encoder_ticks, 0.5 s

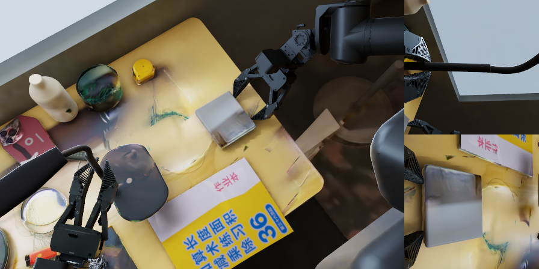R joints -38 -40 73 -71 -18 -1 44, 394 -101 6, 0 66 -75, 100 -1 -1, 71. L joints 30 29 15 -103 30 -18 -50, 382 261 261, 71 -71 -2, -71 -70 -7, 15. Camera 137 202 954, 26 -18 -95, -56 -83 0
1610,1594,2879,1246,1847,2041,2546,71,2391,2383,2224,875,2389,1839,1477,15

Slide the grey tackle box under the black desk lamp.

1596,1684,2893,1214,1858,2148,2501,72,2391,2383,2224,875,2389,1839,1477,0
